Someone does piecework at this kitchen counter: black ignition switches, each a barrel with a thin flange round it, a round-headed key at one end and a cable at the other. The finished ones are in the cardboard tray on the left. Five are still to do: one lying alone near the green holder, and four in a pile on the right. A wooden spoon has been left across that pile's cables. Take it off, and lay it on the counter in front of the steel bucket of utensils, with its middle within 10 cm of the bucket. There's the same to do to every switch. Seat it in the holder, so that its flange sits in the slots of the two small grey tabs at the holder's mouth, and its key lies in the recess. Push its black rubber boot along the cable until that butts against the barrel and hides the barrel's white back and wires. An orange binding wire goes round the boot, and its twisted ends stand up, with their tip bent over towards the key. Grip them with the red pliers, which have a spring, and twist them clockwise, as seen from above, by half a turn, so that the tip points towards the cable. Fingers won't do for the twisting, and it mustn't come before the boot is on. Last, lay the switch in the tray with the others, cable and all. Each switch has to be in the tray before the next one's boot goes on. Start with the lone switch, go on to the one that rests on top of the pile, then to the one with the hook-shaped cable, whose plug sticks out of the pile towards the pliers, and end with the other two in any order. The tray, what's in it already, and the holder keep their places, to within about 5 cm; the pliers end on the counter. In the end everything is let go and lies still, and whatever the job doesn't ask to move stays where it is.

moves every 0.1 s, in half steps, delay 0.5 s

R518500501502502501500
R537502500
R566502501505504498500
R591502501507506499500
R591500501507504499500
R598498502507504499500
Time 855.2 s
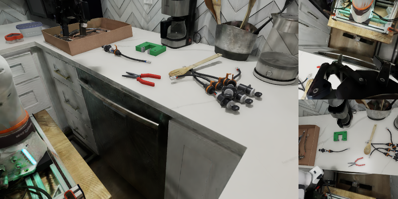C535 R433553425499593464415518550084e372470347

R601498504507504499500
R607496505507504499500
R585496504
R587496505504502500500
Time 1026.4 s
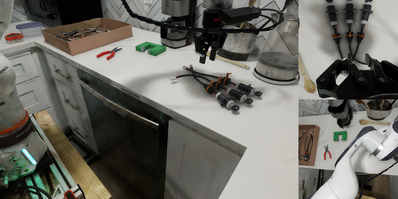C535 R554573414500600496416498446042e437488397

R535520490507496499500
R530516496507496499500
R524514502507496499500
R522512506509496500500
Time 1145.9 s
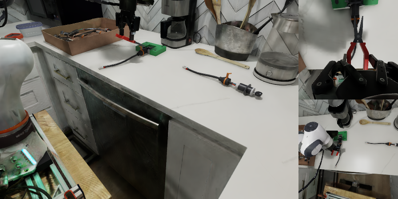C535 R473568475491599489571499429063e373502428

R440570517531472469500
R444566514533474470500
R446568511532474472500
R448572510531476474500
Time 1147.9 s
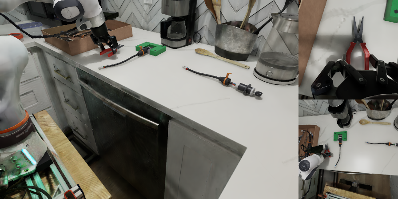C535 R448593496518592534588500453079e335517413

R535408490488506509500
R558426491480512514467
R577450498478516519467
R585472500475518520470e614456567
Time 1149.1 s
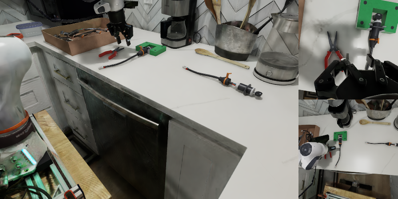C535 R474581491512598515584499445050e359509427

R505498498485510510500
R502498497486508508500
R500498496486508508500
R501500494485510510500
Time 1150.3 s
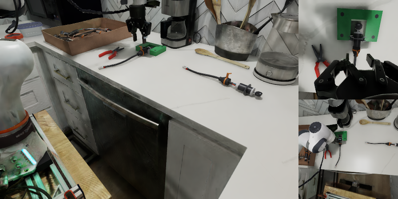C535 R489579493503600505579501439050e381510435

R491510488489508503500
R494510490490506501500
R498508492491504500500
R501506494494502499500
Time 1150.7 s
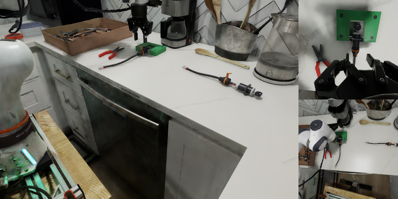C535 R489578493502600505579501439050e382510435

R502502497
hold
hold
hold
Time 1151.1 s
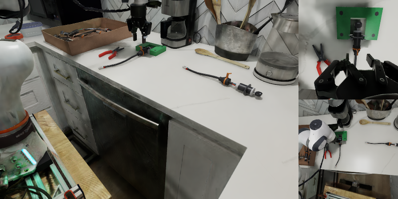C535 R487579492500600501577501437050e383511435

hold
hold
hold
hold
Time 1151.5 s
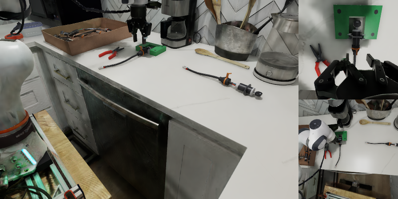C535 R488580492501600500577499436050e383512436

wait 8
R505520507
R511542513
R513564517
R518580517
R521582516
R520582514
R519562511
R517544507
R518528505
R516520504
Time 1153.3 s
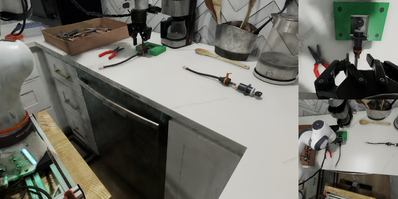C535 R487587493499600499577501437050e384513437

R516518504
R516518504
R513518501502502497460
R510516499501500498460
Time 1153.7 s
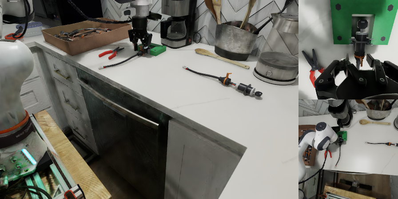C535 R488593493499600498577500437050e385516438

R506510497500500500460
R503504499500498500463
R500500500500500500469
R500500500500500500469
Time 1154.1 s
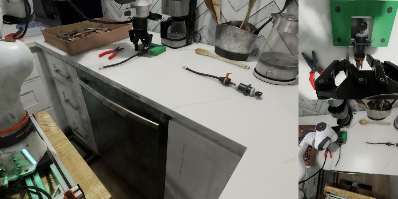C535 R489594494500600500577500436042e385517438

R500500500500500500469
hold
hold
hold
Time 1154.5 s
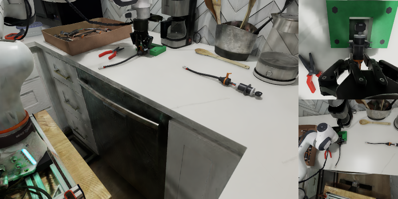C535 R490595494500600500577500436031e385518439

hold
R502480501
R502458504
R504428505
R503402506
R498366508500496500490
R492340509500494500490
R467350518501478503490
R439376518499464506490
R420416519498452508490
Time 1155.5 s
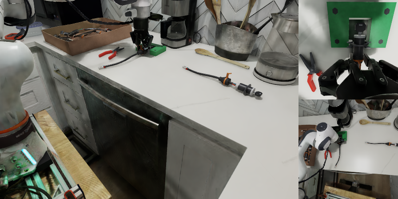C535 R490591494501600500577499436031e385516438

R410444518496448507490
R406460516495446504490
R407464514494446503490
R409466511494444503490
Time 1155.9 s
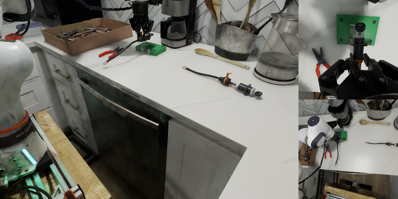C535 R489573497503600502582499443031e385512436

R411466507495444504490
R412464505497444505490e463452460
R413464504497446505490e465448457
R414464506500446504490
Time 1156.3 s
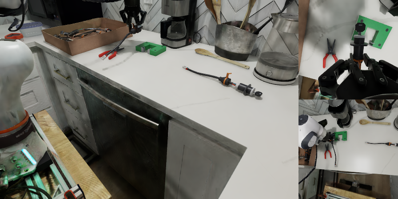C535 R478569503502600502595499468031e380508433

R414466509500444504490
R415468512500444504490
R415472512500444504490
R417472513498444503490
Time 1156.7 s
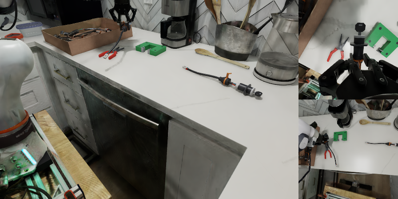C535 R464566508502600500600498500031e373506430

R419474514498444503490
R423474514498444503490
R427474516498444503490e497454461
R430476518498442503490e505454464
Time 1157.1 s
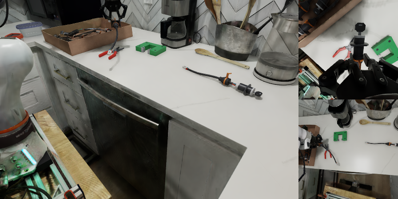C535 R454564512502600501597498525031e369503427

R432474519500442504490
R435474521500442504490
R440474521500442504490
R443476520498444503490
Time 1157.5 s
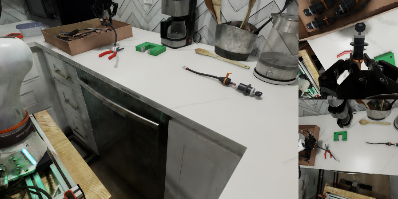C535 R442563516502600500584498554031e365501424

R446478522499444502490
R449480522497444501490
R449480522497442501490
R449480522497442501490
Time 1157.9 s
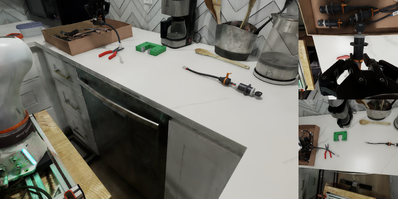C535 R433563520501600501567499574031e364499422

R450478523497442501490
R452478524498442499490
R455478523500444500490e525476489
R455478523500444500490e526476491
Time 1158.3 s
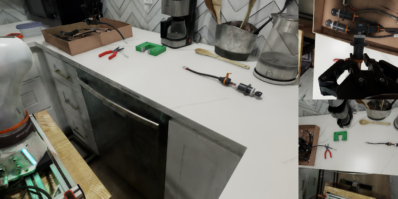C535 R425564525500600501543499590031e364498421

R455478523497444501490
R455474523497442501490
R457474524497442501490
R458476525498442499490
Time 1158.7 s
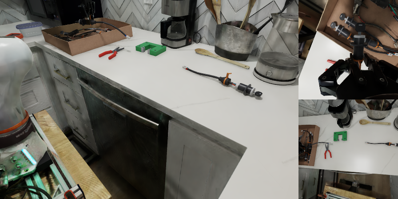C535 R417564529500600501515499599031e364498421

R459478523498444499490
R459478523498444499490
R459478523498444496490
R459480523498444496490
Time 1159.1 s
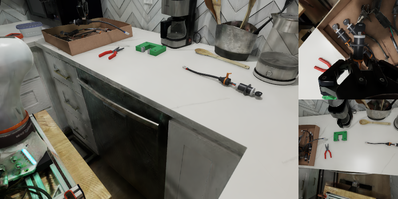C535 R410565534499600501486499599031e365498422

R461480524498444496490e525500509
R464492528498442496490e526508515
R467500530498442496490
R486524533498456495490
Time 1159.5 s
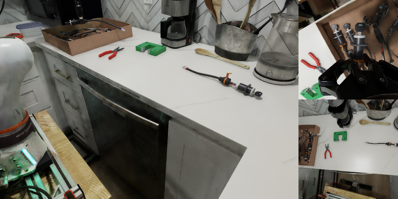C535 R402565539498600501459498591031e367499423

R504544534498468495490
R517564535498476492490
R523572532498484492490
R521566528498490492490
